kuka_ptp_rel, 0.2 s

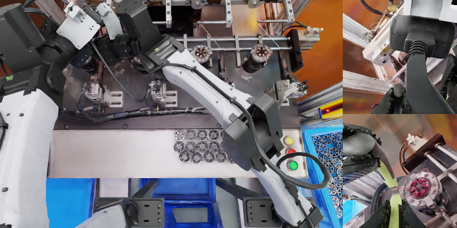R joints 41 149 132 -8 -39 23, 443 312 166, 12 94 -32, 75 -30 -59, 14. L joints 18 91 68 -10 20 57, 464 312 225, 85 -9 -51, -43 -67 -60, 9. Camera 151 86 636, 23 1 -97, 0 -100 -2

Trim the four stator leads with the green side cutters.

R: PTP_REL {A1 0.09, A2 -0.39, A3 -0.99, A4 1.13, A5 0.50, A6 0.52}
R: GRIP(7.2)
L: PTP_REL {A1 1.13, A2 1.58, A3 3.11, A4 -2.58, A5 2.08, A6 -4.38}
L: GRIP(0.0)
